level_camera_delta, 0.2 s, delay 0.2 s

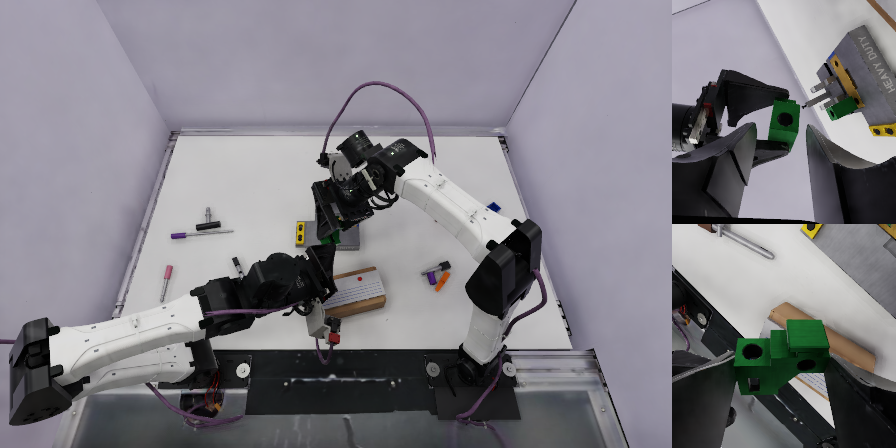R -2 658 381, -56 83 3, 72 46 52, 67. L -14 650 307, 72 47 52, -48 87 -12, 44. Camera 853, 1 86 51, 100 -1 0

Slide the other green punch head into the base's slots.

R500500500500500500459 L499502504501503505499
